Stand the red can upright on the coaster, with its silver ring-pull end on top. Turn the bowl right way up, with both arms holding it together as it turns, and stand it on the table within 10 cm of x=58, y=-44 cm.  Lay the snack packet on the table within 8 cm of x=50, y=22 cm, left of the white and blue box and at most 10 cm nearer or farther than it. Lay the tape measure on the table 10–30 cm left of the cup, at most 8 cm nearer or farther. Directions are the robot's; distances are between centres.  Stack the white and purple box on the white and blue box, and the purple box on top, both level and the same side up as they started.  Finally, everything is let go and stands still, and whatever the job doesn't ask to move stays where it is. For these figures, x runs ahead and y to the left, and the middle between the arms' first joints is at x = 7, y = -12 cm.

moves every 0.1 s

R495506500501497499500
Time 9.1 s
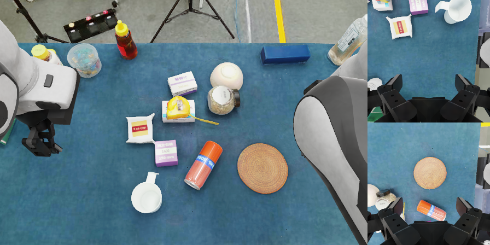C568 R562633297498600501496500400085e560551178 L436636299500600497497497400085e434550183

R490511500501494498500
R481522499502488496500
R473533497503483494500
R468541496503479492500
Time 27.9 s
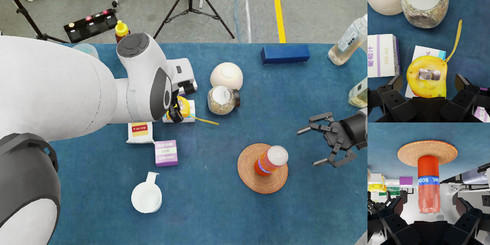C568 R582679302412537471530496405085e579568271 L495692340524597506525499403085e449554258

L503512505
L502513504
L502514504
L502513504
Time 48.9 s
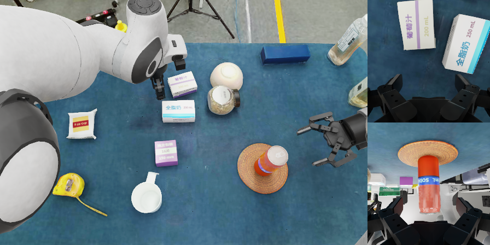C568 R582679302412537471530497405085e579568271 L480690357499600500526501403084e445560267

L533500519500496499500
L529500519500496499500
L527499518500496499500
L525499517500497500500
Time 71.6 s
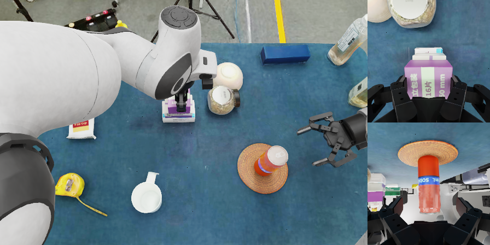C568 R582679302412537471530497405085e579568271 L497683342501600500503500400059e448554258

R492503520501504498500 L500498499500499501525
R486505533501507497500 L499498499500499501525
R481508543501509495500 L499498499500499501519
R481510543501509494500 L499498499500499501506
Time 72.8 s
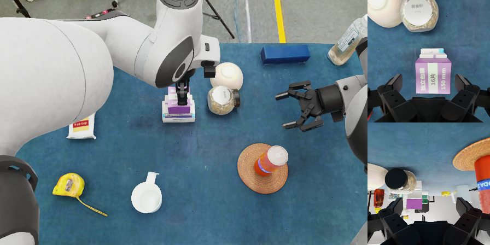C568 R569683332411545490510497401085e574568273 L498672344502600501502501400084e447551253

R484511537500508495500 L513481513498502487500
R484512540500509494500 L517489516497503484500
R483512546501510494500 L521493521496504481500
R486510536500508495500 L517498519497503485500
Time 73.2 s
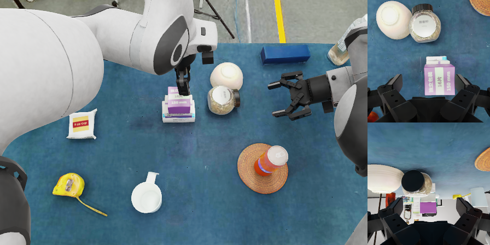C568 R564685344413549497502498400085e571570275 L502665349514599500500500400084e446551253

R485510537500508495500 L519504522497503484500
R485511540500509494500 L523509523496504482500
R484512546501511494500 L526511526496504480500
R487510536500508495500 L521511523497503483500
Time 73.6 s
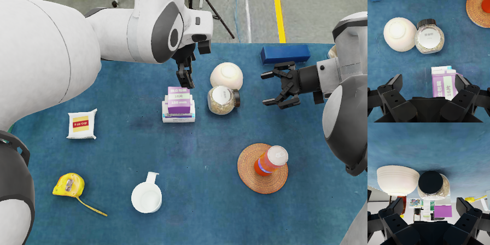C568 R559687354415553504495499400085e569571276 L506665354527596497496498400084e444554258

R486511537500508495500 L521514526498503482500
R485511540500509495500 L523516527498503480500
R486511542501510495500 L524516528498504479500
R485511541501510495500 L526522533498504476500
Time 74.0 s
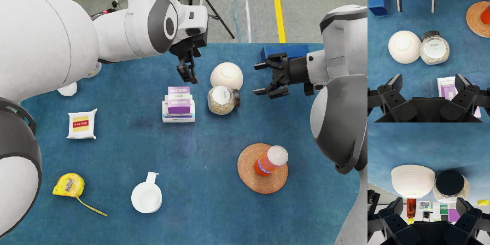C568 R555688363417555509489499401085e566573278 L509668358539592494492497400084e442557264

R486510539500509495500 L528528537498504472500
R491508528500507496500 L529534539497504470500
R496506519500505497500 L529538540497504469500
R500505511500504497500 L523530533498503475500
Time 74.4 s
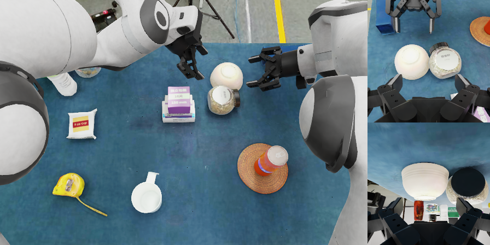C568 R551690371419557513484500401085e564575280 L516677367561579489485498401084e437569278

R502504508500504498500 L522528530498502478500
R502503507500504498500 L521523526498501480500
R501503506500504498500 L520519523499501482500
R500503505500503498500 L518517521499501483500
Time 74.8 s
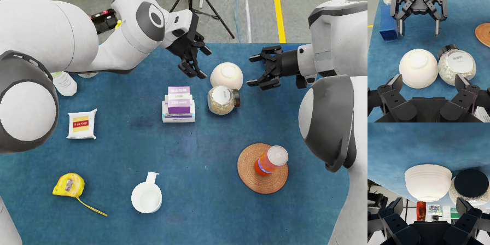C568 R551691372420558515482500402085e564576280 L519684373571569485482498402084e434581287

R499502502 L514512517499500486500
L511512514500499489500
L509511512500499491500
R502500498 L508510509500499492500
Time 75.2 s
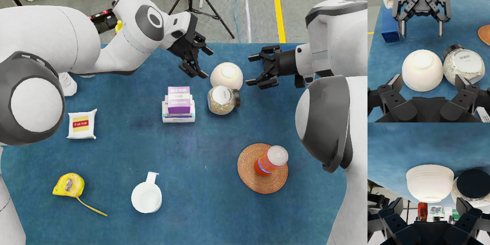C568 R551691373421559516481500402085e563576280 L521687375575564484480499402084e433587291

R502500498 L508510508500499492500
R501500498 L507511508500499493500
L507512508500498493500
R499500498 L507512507500498493500
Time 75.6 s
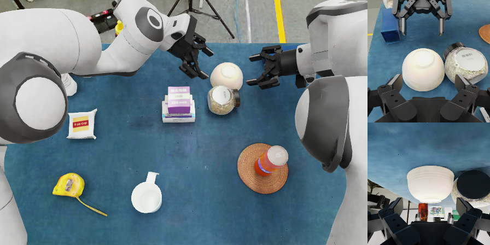C568 R552691373421559516480500402085e563576280 L521690376576563483480499402084e432590292

R499500498 L507509507500498494500
R499499498 L507507506501498494500
L507504506501498494500
L507503506501498494500
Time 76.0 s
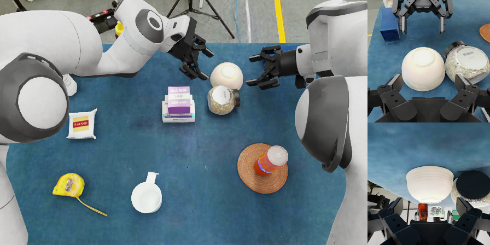C568 R551691373421559516480500402085e563576280 L522691376576562483480499402084e432591292

L506503506501498495500
L506503506500498495500
L504504506500498496500
L503504505500499497500
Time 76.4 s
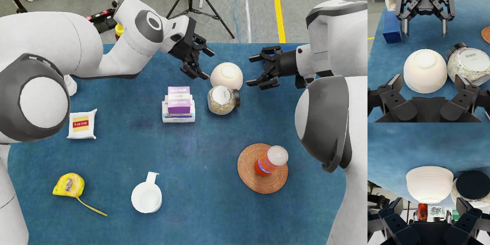C568 R551691372421559516480500402085e563576280 L523691377579559484481499402084e432592293

L502503503
L502501502
hold
L501498499
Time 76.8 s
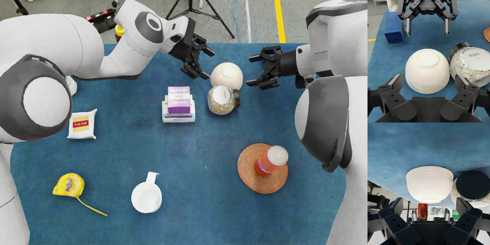C568 R551691372421559516480500402085e563576280 L523692378580558485481500402084e432594294

L500498499
L499499498
L499499498
L499499498
L499499498
L499500498
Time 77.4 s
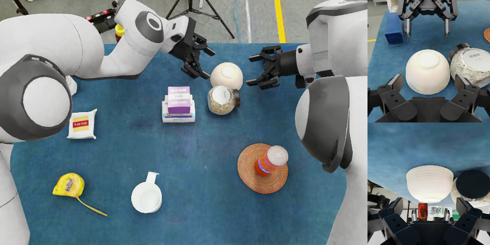C568 R551691372421559516480500402085e563575280 L523692378580558485481500402084e432594294

L499500498
L499499498
L499499498
L499500498
R497508502500499500500 L502507498
R494515503 L505515498500499501500
R492523504500498500500 L507523499
R492529505 L508528500
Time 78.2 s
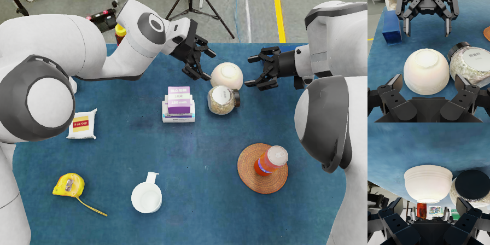C568 R550692372420559515481500402085e562576281 L524694377579559484481500402084e433595294

R493532507 L508530502
R496531509 L507528504500497499500
R498526511 L505523506501497499500
R500522513 L504519508501498498500
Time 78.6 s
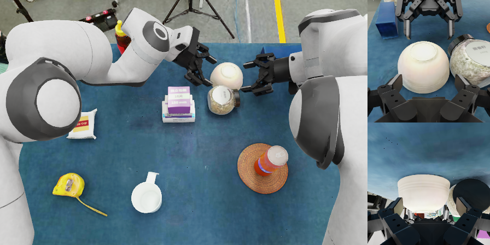C568 R548698370420558514482499402085e562579283 L526700375579560484482498402084e434598295

R501520514 L503516509
R502519514 L503515510
R502520514 L503516510
R502521513 L504516509
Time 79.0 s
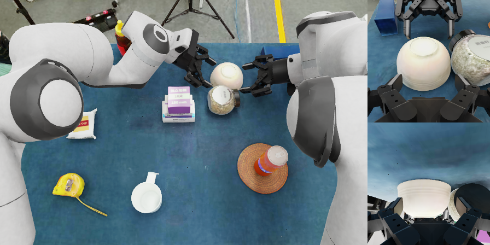C568 R548700370420558514482499402085e562580284 L525703375579559484482498402084e435599295

R502520513 L504515508
R502517513 L504512508
R502514513 L504510509
R502512513 L503508509
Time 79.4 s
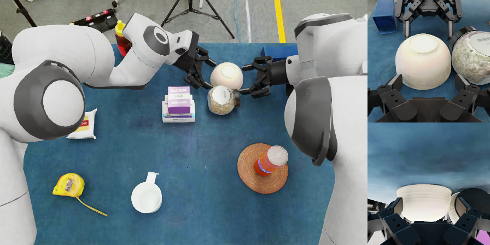C568 R548702371420559514482499402085e562582284 L526704375579559484482498402084e435601296

R502511513 L503507509
R502509511 L503507508
R502507508 L503508508
R502504505 L503507507
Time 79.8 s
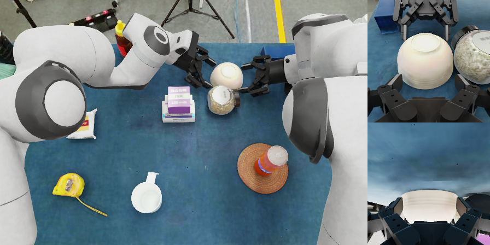C568 R548705373421559514483500402085e562584286 L526705376579559485482499402084e435602296

R502500502 L503506505
R501498500 L502503503
R499497499 L501500502
R498497498 L500497501
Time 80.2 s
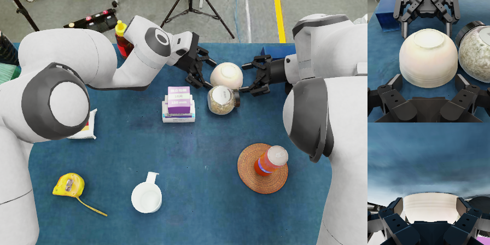C568 R549706374421559515482501402085e563585286 L526707377580559486483500401084e435604297

R498497498 L500496500
R499497498 L500497499
R499497498 L500498498
R500497498 L500498497
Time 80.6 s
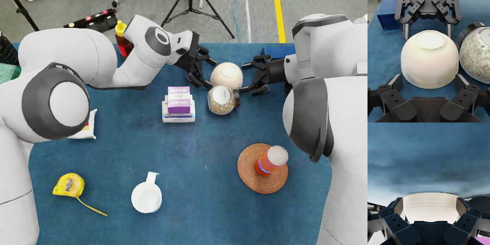C568 R548706374421559515482501402085e563585286 L527707378580558486483500401084e436604297

R500497498 L499499498
R500497498 L499499498
R500497498 L498499498
R500498498 L498499498
R500499497 L498499498
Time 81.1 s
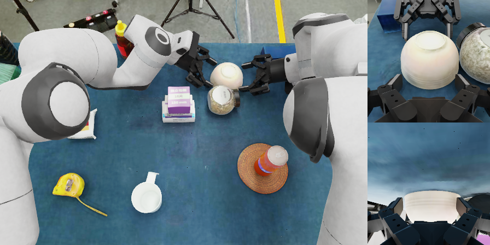C568 R548705375421559515482500402085e563585286 L527707378580558486483500401084e436604297

R500500497 L498499498
R500500497 L498499498
R500500497 L498499498
R500500497 L498499498
R500500498 L498499498
L499499498
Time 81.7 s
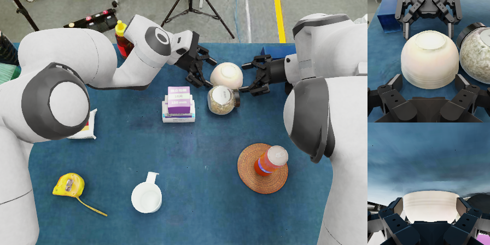C568 R548705374421559515482500402085e563585286 L527707378580558486483500401084e435604297

L499499497
L499499497
L500499498
hold
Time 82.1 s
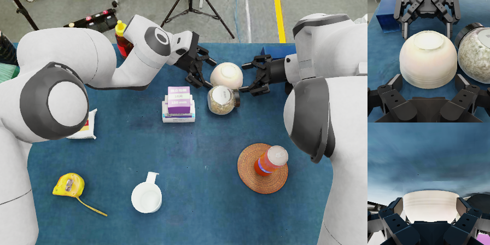C568 R548705374421559515482500402085e563585286 L526706377580558486483500402084e435604297

hold
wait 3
R496501499 L504501500
R492502499 L507501499
R490502499 L509502499
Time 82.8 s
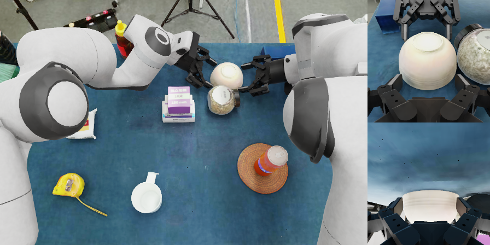C568 R547705374420559514482500402085e563585286 L527706377580558485482500402084e435603296

R489502500500499500500 L511502499
R489502501 L512503500
R489502502 L512504501
R491503502 L512505501
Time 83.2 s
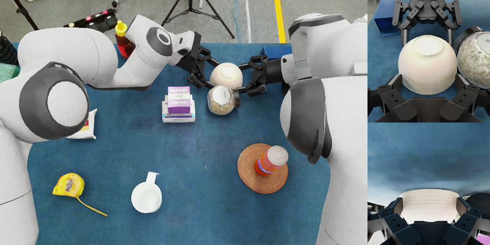C568 R545705373420559513483500401085e562585286 L528705376580558485482500402084e436603296

R491503502 L512505501
R491503502 L511505500
R491503502 L511505500
R491503502 L511505500
R492503502 L511505500
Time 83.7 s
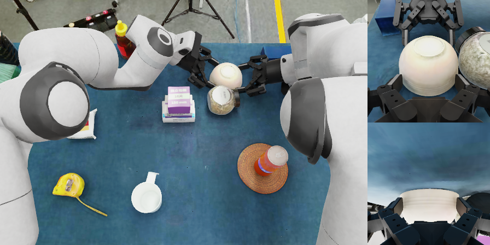C568 R545705373420559513483500401085e561585286 L529706377580558486483500402084e436603296

R493503502 L510505499
R493503502 L510505499
R493503502 L510505499
R493503502 L510505499
R493503502 L510505499
R493503502 L510505499
R493503502 L510505499
R493503502 L510505499
R493503502 L510505499
R493503502 L510505499
R495503501 L505505500
R497503501 L501505501
R499503501 L498505501
R499503501 L497506501
R499503501 L498505501
R499503501 L498505501
R497503501 L501505501
R495503501 L504505500
R493503502 L507505500
R492503502 L509505499
R492503502 L509505499
R492503502 L509505499
R492503502 L509505499
R492503502 L509505499
R492503502 L509505499
R492503502 L509505499
R492503502 L509505499
R492503502 L509505499
R492503502 L509505499
R492503502 L509505499
R492503502 L509505499
R492503502 L509505499
R492503502 L509505499
R488502503 L514505498
R484502503 L518504498
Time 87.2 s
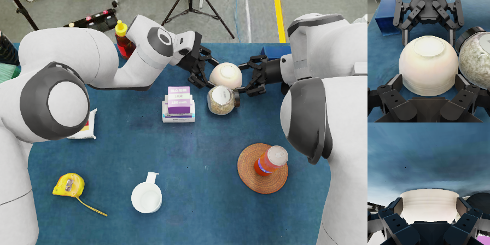C568 R545705373421559514483500401085e561584286 L529706377580558486483500401084e436603296

R480502504 L523504497
R476502505 L527503496
R476497506 L528498498
R477492508500500503500 L529493499499500499500
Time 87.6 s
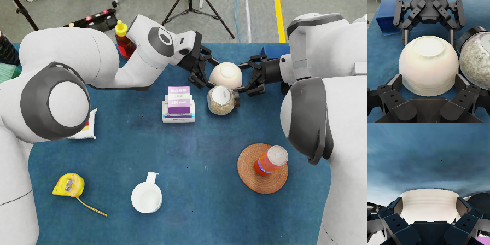C568 R545705374422560514482501402085e561584286 L529706377580559487483501401085e436603296

R478483509500500505500 L530484501499501497500
R480474510500500507500 L532475501498502495500
R483461508501500510500 L536463500498502492500
R485451506501501513500 L539453497497503490500
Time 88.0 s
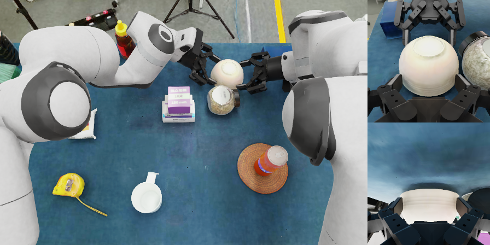C568 R546702375421560516481502402085e562582285 L530702379580558487483502401085e436602296

R488444499501501516500 L543446489496504487500
R490441492501501517500 L544443482495504485500
R490441485502501519500 L544444475494505483500
R488442480502501519500 L543447470494505483500
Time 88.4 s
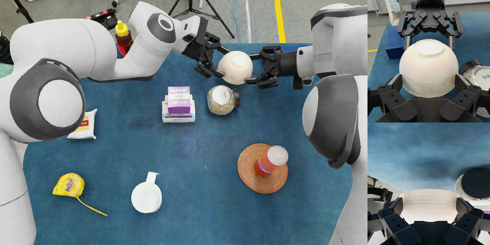C568 R551690374417552519478501402085e567577281 L536689378585549483480501402085e435599295

R488444475503501520500 L541451465494505482500
R487445473504501521500 L538454462495505482500
R488447471506501522500 L536456460496505481500
R490449470507501522500 L535458459496506481500
